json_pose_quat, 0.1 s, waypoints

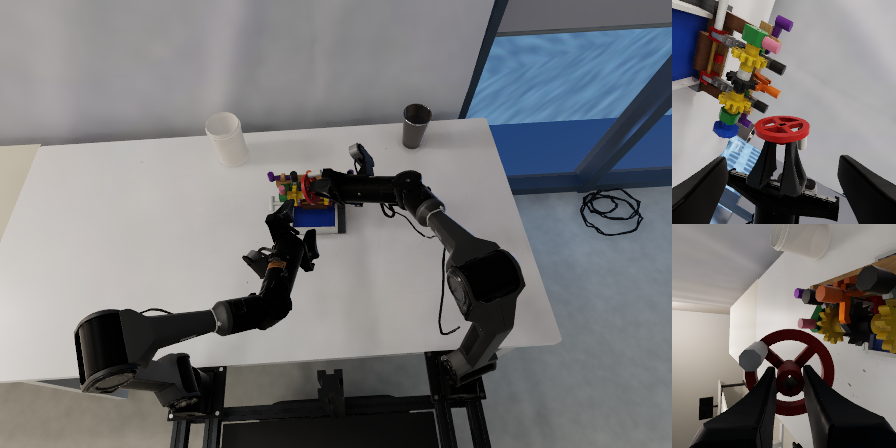R 388 -7 241, 35 85 -40, 7 -45 -89, 21. L 298 36 254, 95 -22 -23, 31 39 87, 89. Camera -124 -39 979, 49 0 -87, -5 -100 -3
{"right": {"position": [0.388, -0.007, 0.241], "rotation": [0.519, -0.835, 0.063, -0.171], "gripper": 0.021}, "left": {"position": [0.298, 0.036, 0.254], "rotation": [0.560, 0.487, 0.617, 0.262], "gripper": 0.089}}

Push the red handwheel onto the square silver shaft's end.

{"right": {"position": [0.390, -0.004, 0.239], "rotation": [0.526, -0.831, 0.064, -0.167], "gripper": 0.000}, "left": {"rotation": [0.561, 0.487, 0.616, 0.262], "gripper": 0.090}}
